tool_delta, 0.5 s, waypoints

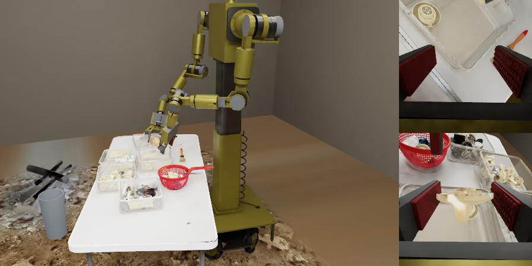R -257 734 1866, -9 50 -86, -97 -23 -4, 58. L -181 742 1786, -18 83 53, 55 -36 75, 66. Base. Camera 884, 0 34 94, 100 0 0

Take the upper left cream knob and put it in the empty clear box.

R500500500500500500495 L410450477526450576501 B500500500
